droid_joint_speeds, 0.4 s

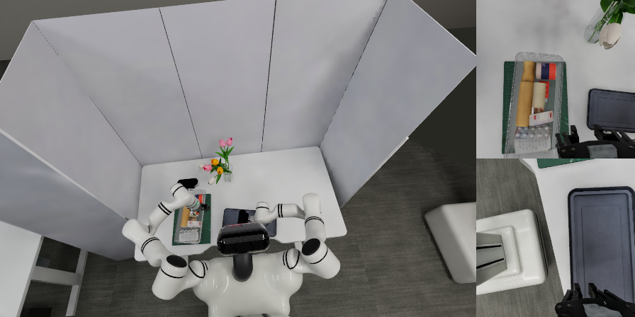R joints 51 103 -152 -86 -127 -70 182, 238 -89 74, 1 4 -100, 98 -22 0, 19. L joints -43 -84 112 97 116 92 -226, 334 186 220, 11 -12 -99, -6 -99 12, 34. Camera -110 15 1469, 50 -3 -86, -11 -99 -2

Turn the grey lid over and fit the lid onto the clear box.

[0.17, 0.47, -0.01, 0.72, 0.02, 0.12, -0.14, 0.70, 0.00, 0.03, -0.06, 0.03, -0.08, 0.04, -0.02, 0.44]
